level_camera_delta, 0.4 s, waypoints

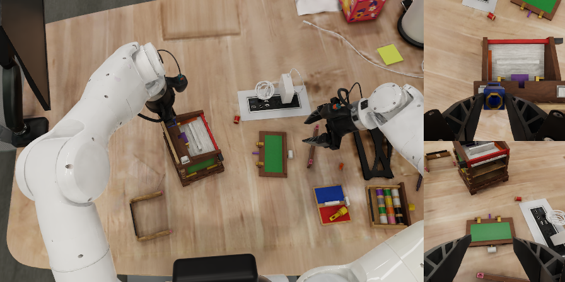R 264 977 459, -64 77 9, 15 0 99, 54. L -131 932 497, 16 99 7, 37 1 -93, 25. Camera 1169, -1 91 40, 100 1 0

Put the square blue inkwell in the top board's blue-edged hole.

R500500500500500500499 L499516502499500500475
